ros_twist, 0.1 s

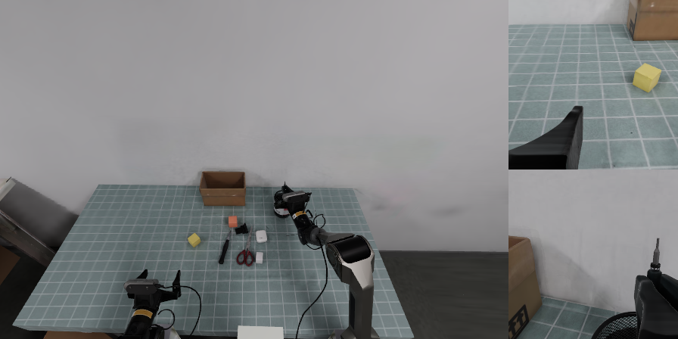R 526 -125 143, 95 30 -4, 30 -95 0, 9. L 176 297 113, 93 2 -37, 1 -100 -2, 100. Camera -108 7 917, 69 0 -72, 2 -100 2

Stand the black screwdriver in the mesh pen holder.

right_twist: {linear: {x: -0.004, y: 0.003, z: -0.026}, angular: {x: -0.01, y: -0.03, z: 0.05}}
right_gripper: {position: 0.000}
left_twist: {linear: {x: 0.000, y: 0.000, z: 0.000}, angular: {x: 0.00, y: 0.00, z: 0.00}}
left_gripper: {position: 0.100}
